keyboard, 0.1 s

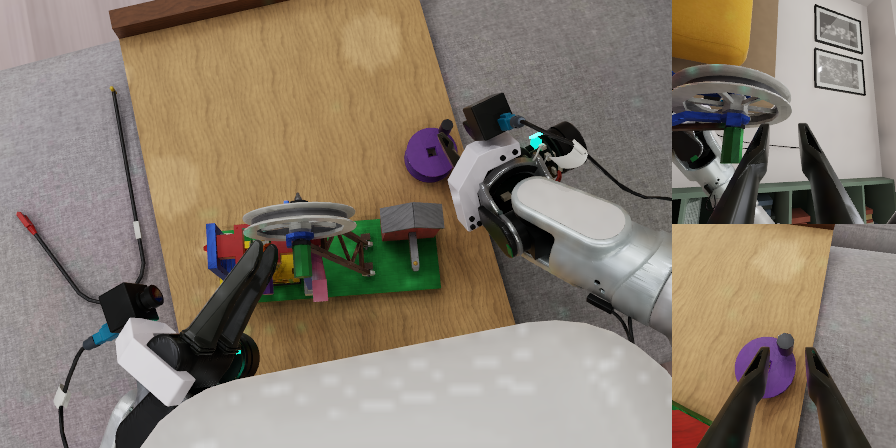R 124 698 233, -33 65 69, 90 -1 44, 23. L -54 518 79, 54 -23 81, -34 -94 -4, 19. Camera 781, 0 98 20, 100 0 0

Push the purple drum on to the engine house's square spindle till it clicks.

R> f1 w1
